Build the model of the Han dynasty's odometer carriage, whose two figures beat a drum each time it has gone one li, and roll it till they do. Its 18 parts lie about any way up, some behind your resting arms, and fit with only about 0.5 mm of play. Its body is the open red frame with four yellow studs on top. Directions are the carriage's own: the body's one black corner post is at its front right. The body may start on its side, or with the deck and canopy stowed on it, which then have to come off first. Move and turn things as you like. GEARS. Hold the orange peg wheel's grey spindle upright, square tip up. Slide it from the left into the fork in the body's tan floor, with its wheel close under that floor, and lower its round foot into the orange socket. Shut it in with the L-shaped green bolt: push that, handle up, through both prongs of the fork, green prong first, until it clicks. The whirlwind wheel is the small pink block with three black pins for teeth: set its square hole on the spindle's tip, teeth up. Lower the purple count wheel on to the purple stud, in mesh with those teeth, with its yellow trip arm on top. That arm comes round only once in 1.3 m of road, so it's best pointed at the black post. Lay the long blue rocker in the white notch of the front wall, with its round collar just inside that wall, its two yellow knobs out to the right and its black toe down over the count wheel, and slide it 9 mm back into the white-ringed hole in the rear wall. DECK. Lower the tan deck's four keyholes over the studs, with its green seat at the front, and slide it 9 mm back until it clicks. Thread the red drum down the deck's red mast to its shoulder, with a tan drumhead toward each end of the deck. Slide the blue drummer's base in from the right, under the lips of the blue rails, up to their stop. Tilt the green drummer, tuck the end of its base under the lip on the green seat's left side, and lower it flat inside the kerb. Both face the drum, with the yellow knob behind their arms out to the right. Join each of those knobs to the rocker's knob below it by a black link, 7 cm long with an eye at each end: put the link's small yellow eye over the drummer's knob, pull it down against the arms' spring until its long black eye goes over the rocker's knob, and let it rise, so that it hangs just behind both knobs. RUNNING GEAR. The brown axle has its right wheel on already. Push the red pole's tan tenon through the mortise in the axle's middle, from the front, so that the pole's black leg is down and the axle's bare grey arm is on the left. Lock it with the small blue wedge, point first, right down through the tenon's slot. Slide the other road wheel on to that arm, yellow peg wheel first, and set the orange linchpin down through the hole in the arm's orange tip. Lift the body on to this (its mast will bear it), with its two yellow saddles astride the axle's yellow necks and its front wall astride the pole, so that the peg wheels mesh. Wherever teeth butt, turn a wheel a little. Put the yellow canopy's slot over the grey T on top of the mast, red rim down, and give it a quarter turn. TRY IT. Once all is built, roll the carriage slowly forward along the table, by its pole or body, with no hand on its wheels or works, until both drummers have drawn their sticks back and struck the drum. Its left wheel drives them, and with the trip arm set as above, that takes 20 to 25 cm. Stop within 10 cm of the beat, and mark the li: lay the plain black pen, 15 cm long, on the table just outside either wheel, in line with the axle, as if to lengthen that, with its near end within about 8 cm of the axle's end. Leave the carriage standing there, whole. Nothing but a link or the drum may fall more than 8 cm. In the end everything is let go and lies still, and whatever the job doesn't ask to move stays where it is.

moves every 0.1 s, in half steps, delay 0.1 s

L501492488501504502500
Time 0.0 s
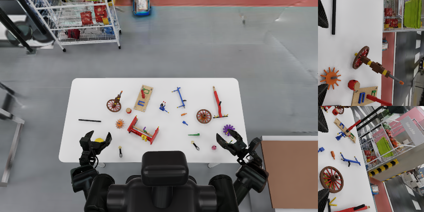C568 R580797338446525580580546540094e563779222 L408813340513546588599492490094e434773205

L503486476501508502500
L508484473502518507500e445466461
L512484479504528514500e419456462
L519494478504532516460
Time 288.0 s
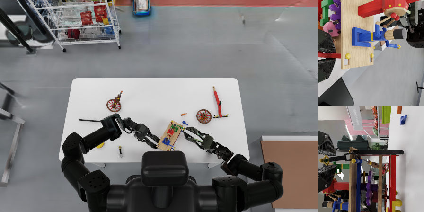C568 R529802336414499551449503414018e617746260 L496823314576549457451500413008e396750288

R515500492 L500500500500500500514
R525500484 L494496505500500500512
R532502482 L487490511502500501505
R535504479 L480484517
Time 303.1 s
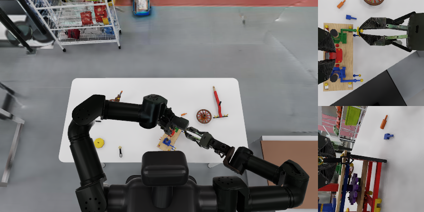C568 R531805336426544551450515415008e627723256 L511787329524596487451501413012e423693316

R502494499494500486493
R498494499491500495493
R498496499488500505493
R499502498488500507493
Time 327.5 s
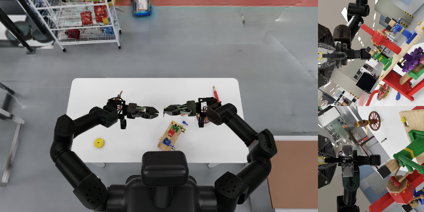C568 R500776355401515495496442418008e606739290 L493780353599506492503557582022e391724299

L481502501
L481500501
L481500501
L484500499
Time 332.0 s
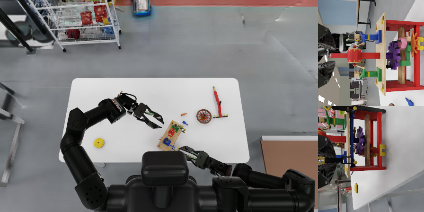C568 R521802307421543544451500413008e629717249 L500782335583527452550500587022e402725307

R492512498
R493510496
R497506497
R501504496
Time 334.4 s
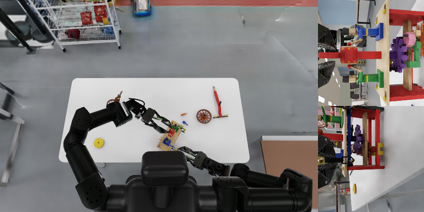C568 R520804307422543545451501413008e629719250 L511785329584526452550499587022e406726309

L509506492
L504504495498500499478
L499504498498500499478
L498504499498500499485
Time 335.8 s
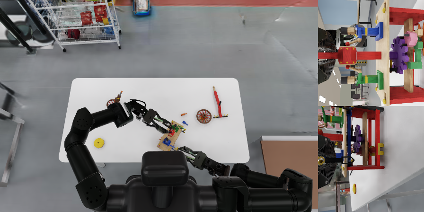C568 R520804307422543545451501413008e629719250 L512786328584526452550500587012e406727309

R493500502
R493498504
R492498506
R491496508
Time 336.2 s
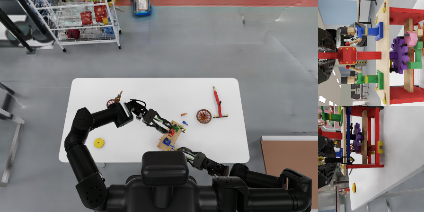C568 R519804306422544545451501413008e629719250 L512786328584526452550500587012e406727309

R491496510
R491496510
R491494510
R488490511
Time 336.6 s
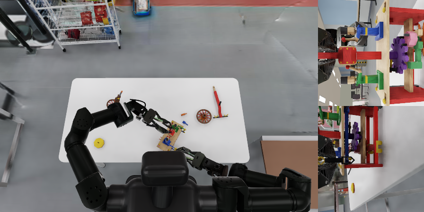C568 R518805306422545544451500413008e628720251 L512786328584526452550500586012e406727309

R488490513
R488486513
R490486512
R491486510
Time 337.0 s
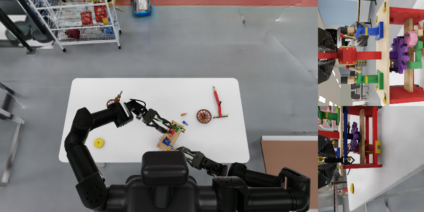C568 R517805307422545544451501413008e628721251 L512786328584526452550499586012e406727309

R496496505
R497496503
R499496504
hold
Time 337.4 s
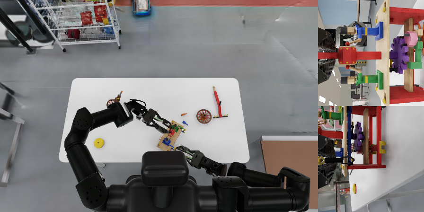C568 R516804308422543545451501413008e628721251 L512786328584526452550500586012e406727309

hold
hold
hold
R498500499498502493493
R498502501495502488493
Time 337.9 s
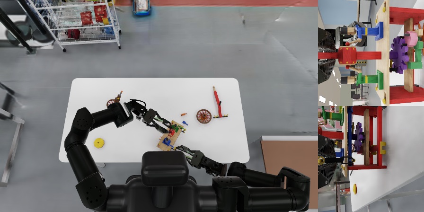C568 R516804308422544545450501413008e628721251 L512786328584526452550500587012e406727309

R495496503495500488493
R497496503493502488493
R499500504496502493493
R499502502
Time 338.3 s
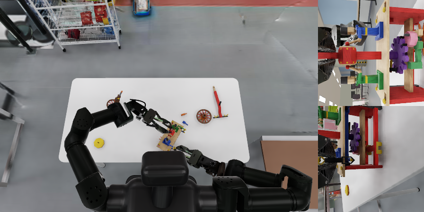C568 R515804308427553543449501414008e628720252 L512786328584526452550500587012e406727309

R502508501
R500510500
R500510500
R501512498
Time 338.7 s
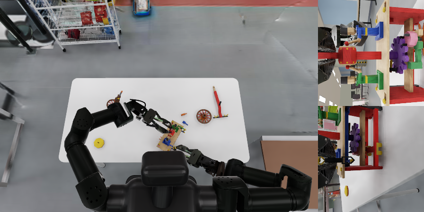C568 R516805309427553544449502414008e628720252 L512786328584526452550500587012e406727309

R501508496
R501504496
R501504498
R501504498
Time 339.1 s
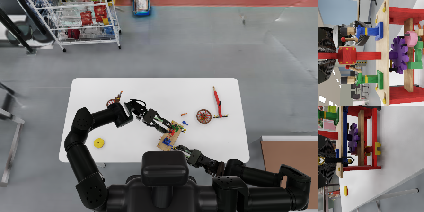C568 R516806309427553544449502414008e628721252 L512786328584526452550500587012e406727309

R501504498
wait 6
R500500500505500506493
R498500499507500510493
R501506498505500512493
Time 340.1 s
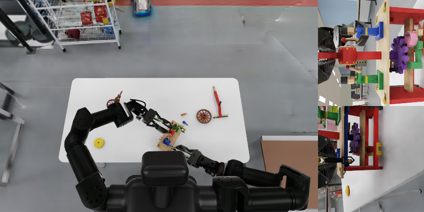C568 R515805309426550545449502414008e628722252 L512786328584526452550500587012e406727309

R500504500505500512493
R500506500507500512493
R498506499507500512493
R498506499505500512493
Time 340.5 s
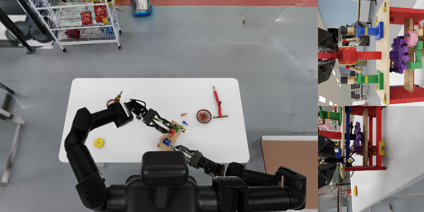C568 R515805309421540547449502414008e627725253 L512786328584526452550500587012e406727309

R498504499507500512493
R498504499507498510493
R500506500505500510493
R500504500507500512493
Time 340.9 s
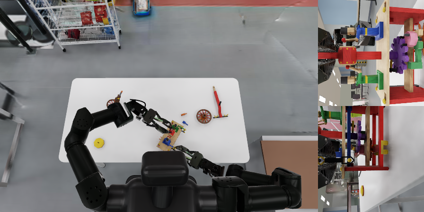C568 R514806309418531549449502414008e626730253 L512786328584526452550500587012e406727309

R498504499507500512493
R500502500502500507493
R500498500
R500494500
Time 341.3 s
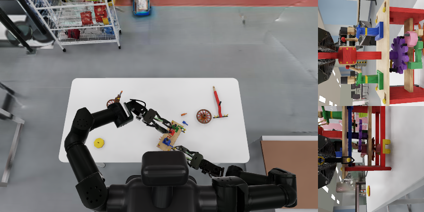C568 R514806309416523550449501414008e625733254 L512786328584526452550500587012e406727309

R500492500
R502496501
hold
hold
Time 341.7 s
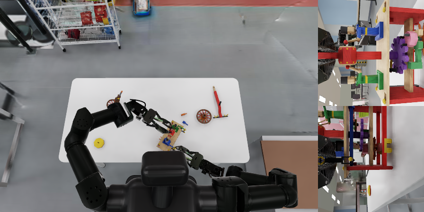C568 R514805309416523550449501414008e625733254 L512786328584526452550500587012e406727309

hold
R501500502501500498514
R501498502502500501511
R499498502502500501509
hold
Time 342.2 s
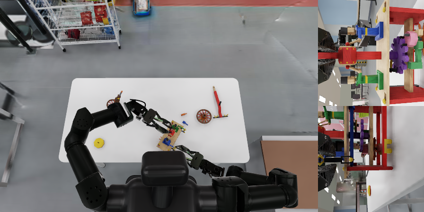C568 R514805309416523550449501414017e625733254 L512786328584526452550500587012e406727309

hold
hold
hold
R507496496 L500500500500500500514
R515494492 L500500500500500500514
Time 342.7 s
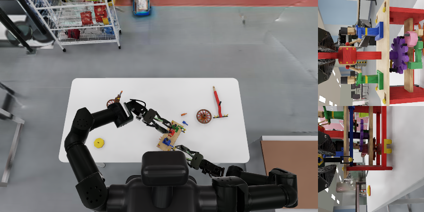C568 R514805309416523550449502414018e625733254 L512786328584526452550500587012e406727309

R525494484 L493498504500500500512
R529496479 L487488511501500498505
R534496476 L479484517
R533496478 L477484521
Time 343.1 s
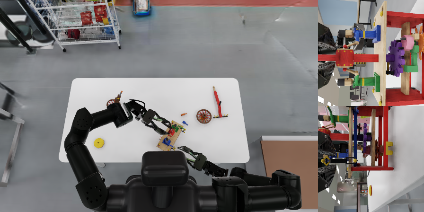C568 R519802306416522550449502414018e626729252 L510787328583526451551502586024e406727308

R531498480 L482484520
R518500487 L490488514
R509504492 L488486513
R501502496 L486486513
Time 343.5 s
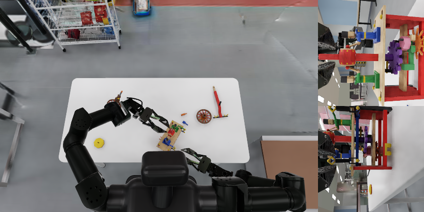C568 R523802304417523550449502414018e627726250 L507786330583526451550501586024e405727308

R501502496 L485486515
R501502496 L488486513
R501502496 L488486513
R501502496 L488486513
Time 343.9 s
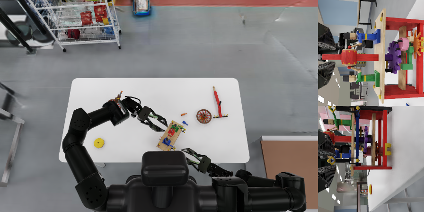C568 R523802304416523550449502414018e627726250 L505785332583526451550501586024e404727308

L488486511
L493488510
L498490508
L498490506
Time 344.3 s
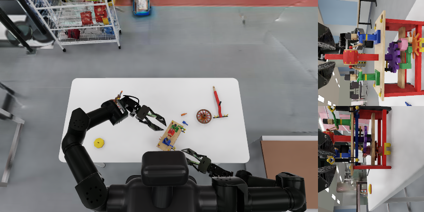C568 R523802304416523550449502414018e627726250 L503784333583526451550501586024e403726307

L499490504
L501490504
L501490504
L499494502
L499496502
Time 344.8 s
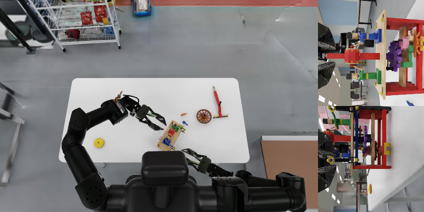C568 R523802304416523550449502414018e627725250 L503784333583526451550501587024e403726307

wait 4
R514498496498500501500 L486496506498496499500
R528494489493502504500 L471494513496494501500
R539498495483508510500 L462494516485488500500
R537500500477512514500 L464494517477482500500
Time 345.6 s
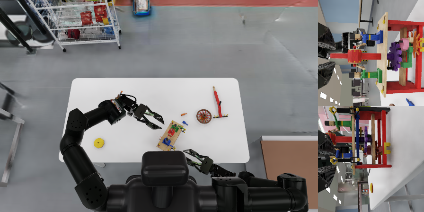C568 R527801302416523550448497414018e628724249 L499782335585524454547503588024e401726306

R538502507472514517518 L461500512471478500500
R537502509470514516518 L463502506468476501500
R536504512472516517514 L463504504468476501500
R532502513472516519506 L463502504471476500500
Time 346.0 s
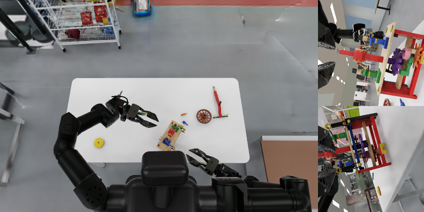C568 R535801304419523554442471424034e628721247 L491781338593514466531523592024e393725300

R529504515470514518500 L465502507471478500500
R530504519472514519500 L465504505471478500500
R529504521472514519500 L467504505471476500500
R527504520470514518500 L466504503471476500500
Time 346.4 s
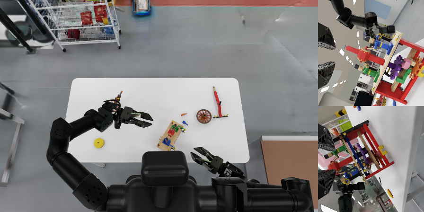C568 R541802307421523556440451437035e629719247 L485780340597508478517540590024e387724295

R527502522472514519500 L468504503471476500500
R526500526474514519500 L468504503469476499500
R525502528472514519500 L468504501469478499500
R525500530472516519500 L468506501470478502500
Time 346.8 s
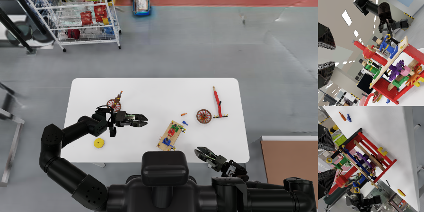C568 R547804311424526559444428459035e629715246 L477781342600504495501561579024e380722286

R524498532474516519500 L468506501470476502500
R525500530474514519500 L468504501471476500500e472498452
R524500532474514518500 L468504501471476500500
R524500534474514518500 L470504504471476498500
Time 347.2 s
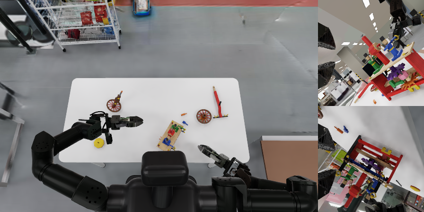C568 R551805315426528562451416479035e629713246 L471782343599506510489574566024e375721279

R524502534474514519500 L471504500471478498500
R525502534474514519500 L469506499469478499500
R525502534474514518500 L469506499469476499500
R527502537474514518500 L471506500471476500500
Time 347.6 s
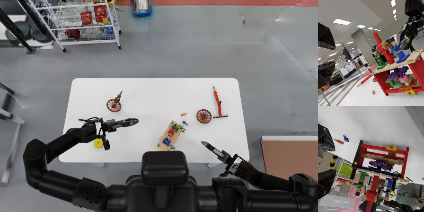C568 R556806320428531563462407502035e630711246 L465782344596508526480587546024e371719271

R525502536474514518500 L471508498471478500500
R525504536474514518500 L471506500471478500500
R521504535472514519500 L471506500471476500500
R523504536472514519500 L471506500471476500500
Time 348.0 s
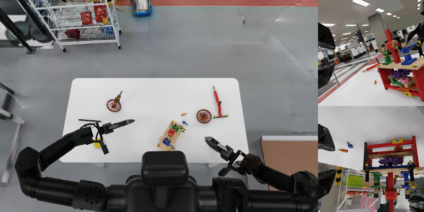C568 R561807326431535563476406525035e629711247 L458784345590515540474594522024e369717262

R523502536474514519500 L471506498471478500500
R523504536474514519500 L471504500471478498500
R521506537474514519500 L473504501471478498500
R521506537474514518500 L473506501471478500500
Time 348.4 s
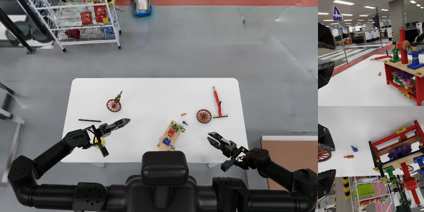C568 R566809332432539562495413549035e629714250 L451786345582526552473596494024e367715253

R519504537474514518500 L473504501471478500500
R519504537474514519500 L473504501473476501500
R519504537474514519500 L473506499473476499500
R519506535472514519500 L475506499471478498500
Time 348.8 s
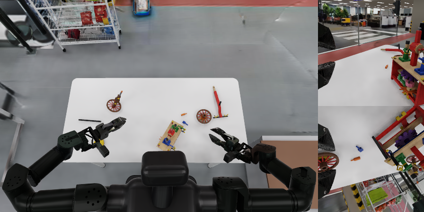C568 R570812338433543561512426566035e629718252 L445787346572537559477592469024e366714245

R519504537472514519500 L475506501471478500500
R517504536474514519500 L474504503473478501500
R515504535474514519500 L475504501473478499500
R515506535474514519500 L473506501471476498500
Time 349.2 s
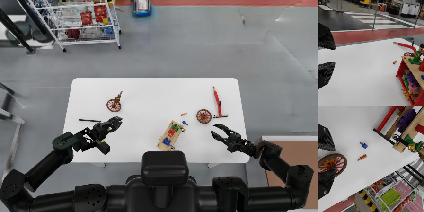C568 R574813344433546558527442577035e628722254 L440789346563548560483585449024e366713241

R513506535474514519500 L475506499471476500500e501484490
R511508534474514519500e493528504 L477506500473478501500e499484496
R511508534474514519500e493528504 L478510498473478501500
R511508532473516521500 L475512499471478500500
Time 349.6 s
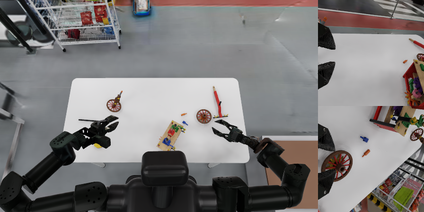C568 R577815350432548555541463583035e626726257 L434790346553561559495572431024e366711239

R507510533472514519500 L479508500471478500500
R505510535472514519500 L478506504473478501500
R500504537478514519500 L483506501473478499500
R497506532479512517500 L480508503473478499500
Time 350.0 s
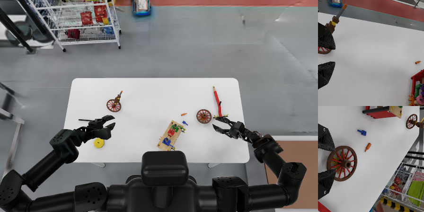C568 R579819355431551552554487583035e625730259 L428793346543573553508555417024e366711240

R490508528484508512500 L482510503471478500500
R485506531493504509500 L484510506471478500500
R488502519 L486510506473478501500
R495496511 L483514508473478501500
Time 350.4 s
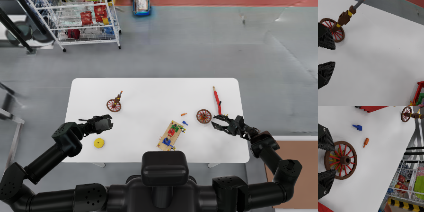C568 R577822360430551550558500581035e623734262 L424796346535583543524536410024e366712247

R500494508 L492508506485488500500
R500494508 L494506507487490501500
R499496504 L493512502484486499500
L496508505488490499500
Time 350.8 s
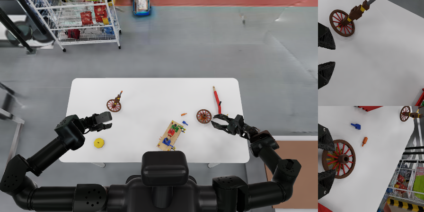C568 R577821361430550551559500581035e623734262 L422798347531589535534524409024e367712254

L496508505494496500500
L499510504
L503514503496498499500
L501516502
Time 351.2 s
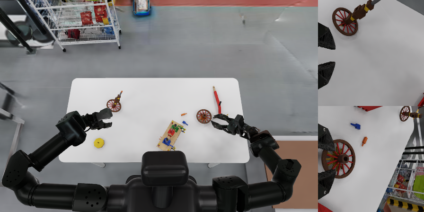C568 R577821361430550551559500581035e623734262 L422800348530590532538520409024e367712258

L500512500
L501508498
L502504499
L502504499
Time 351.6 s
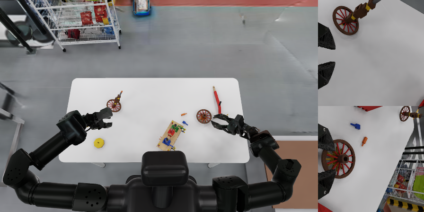C568 R577821361430550551559500581035e623734262 L421801348530590532538519410024e367712259

hold
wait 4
R490506505
R482512512
R472520519
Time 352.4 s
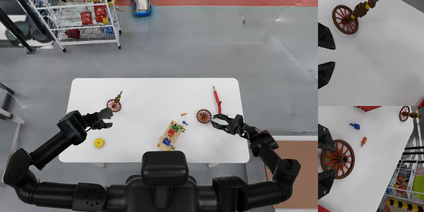C568 R575822362429550550558500581035e622736263 L422802348530590531538519409024e367712259

R474522519
R482516513
R487514511
R488516513
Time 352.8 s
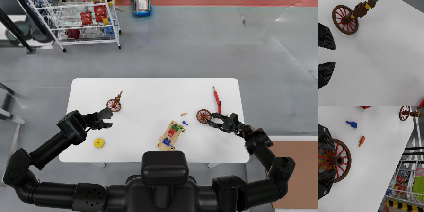C568 R571825364429550551558500581035e620739265 L422802348530590531538519409024e367712259

R484514512
R492510506
R494508505
R494510507
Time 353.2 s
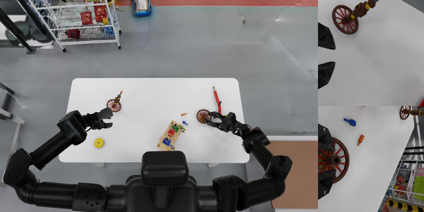C568 R568826366429549551558500581035e618741267 L422802348530590531538519409024e367712259

R491512508
R494510505
R494510505
R494510505
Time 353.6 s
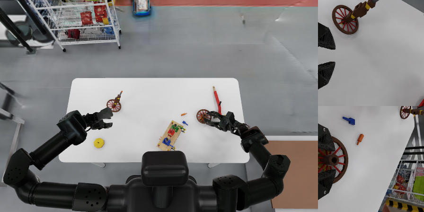C568 R567828368430549551559500581035e617742268 L422802348530590531538519409024e367712259

R495508503499500498465
R500506500499500498465
R500504500501500498474
R502504499501500498478
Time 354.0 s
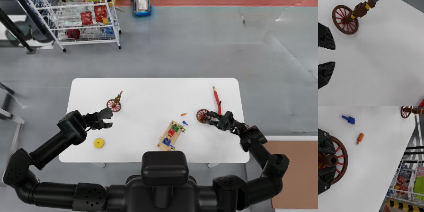C568 R566828369430550551559500581023e617743269 L422802348530590531538519409024e367712259

R501504498498500499478
R501504498498500499478
hold
hold
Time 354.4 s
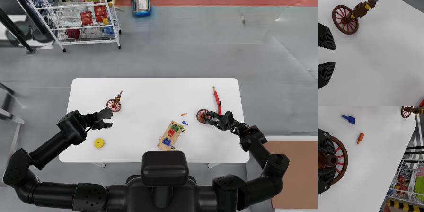C568 R566828369430550551559500581023e617743269 L422802348530590531538519409024e367712259

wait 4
L495486496499502504500
L490472491500504506500
L491468495506512514500
L490474497506520523500
L499482498505524524507
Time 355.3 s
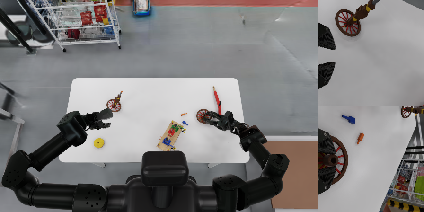C568 R566828369430550551559500581023e617743269 L419798347524592531531523408024e367711258

L500486500507526527507
L501494498507526527506
L504498501507526527500
L504502501507524527500
